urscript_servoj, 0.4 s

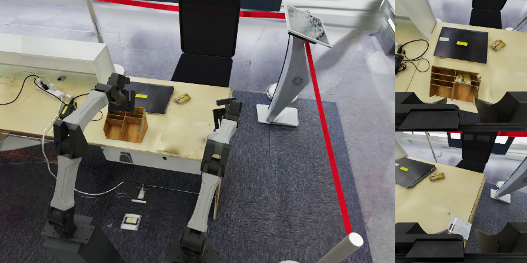R joints -8 154 137 -23 -25 -20, 662 -282 69, 74 33 -59, 41 -91 0, 70. L joints -8 132 130 -53 -11 -15, 547 191 181, 60 10 -80, 17 -99 0, 72. Camera -300 -329 1087, 65 12 -75, 18 -98 0
servoj([-0.1405, 2.6881, 2.3869, -0.4091, -0.4435, -0.3571]) # right
rq_move(14) # right
servoj([-0.1433, 2.3050, 2.2756, -0.9191, -0.1898, -0.2555]) # left
rq_move(5) # left

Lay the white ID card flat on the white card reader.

servoj([-0.1420, 2.7103, 2.3955, -0.4200, -0.4587, -0.3673]) # right
rq_move(15) # right
rq_move(1) # left
